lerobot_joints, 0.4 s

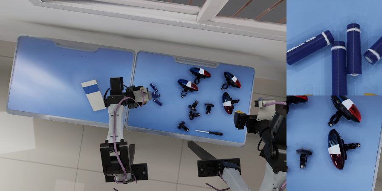R joints -12 77 98 -82 -5 -10, 279 -276 305, 48 -2 -87, -2 -100 1, 94. L joints 1 114 71 -39 44 79, 378 122 39, 12 -70 -71, -99 -15 -1, 34. Camera 333 132 1217, 4 -1 -100, -5 -100 0
{"right_j1.pos": -12.5, "right_j2.pos": 77.0, "right_j3.pos": 98.1, "right_j4.pos": -82.4, "right_j5.pos": -4.9, "right_j6.pos": -10.3, "right_grip.pos": 100, "left_j1.pos": 0.9, "left_j2.pos": 114.4, "left_j3.pos": 71.2, "left_j4.pos": -38.6, "left_j5.pos": 44.2, "left_j6.pos": 79.3, "left_grip.pos": 36}

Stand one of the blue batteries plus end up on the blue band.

{"right_j1.pos": -12.5, "right_j2.pos": 77.0, "right_j3.pos": 98.1, "right_j4.pos": -82.4, "right_j5.pos": -4.9, "right_j6.pos": -10.3, "right_grip.pos": 100, "left_j1.pos": -0.6, "left_j2.pos": 116.8, "left_j3.pos": 68.6, "left_j4.pos": -32.2, "left_j5.pos": 43.9, "left_j6.pos": 77.1, "left_grip.pos": 36}
